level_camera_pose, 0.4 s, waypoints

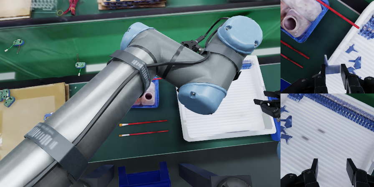R 455 602 159, -29 87 40, 81 0 58, 48. L 170 578 183, -7 100 -4, 78 8 62, 27. Camera 756, 1 96 28, 100 -1 0
R614650290471587540581500558048 L542645296493600496578508562027

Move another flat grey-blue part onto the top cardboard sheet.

R614650290471587540581500559048 L523631289494600496554507584000
